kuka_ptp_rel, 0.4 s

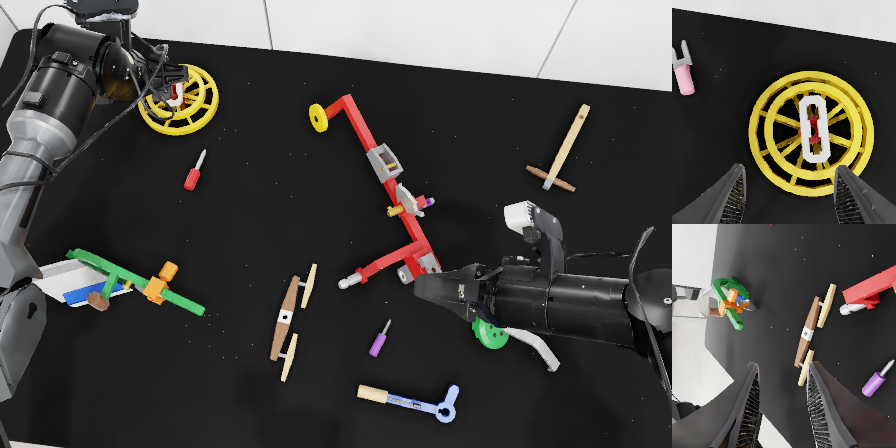R joints 7 85 -51 67 58 -35, 288 -95 164, 20 82 -53, 17 -56 -81, 24. L joints -6 122 -112 9 55 -17, 545 285 110, 47 7 -88, 15 -99 0, 46. Camera 103 -8 800, 36 3 -93, 9 -100 0

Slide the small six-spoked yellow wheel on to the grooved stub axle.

R: GRIP(23.6)
L: PTP_REL {A1 -1.10, A2 3.59, A3 -4.27, A4 1.85, A5 0.45, A6 -3.55}
L: GRIP(46.9)
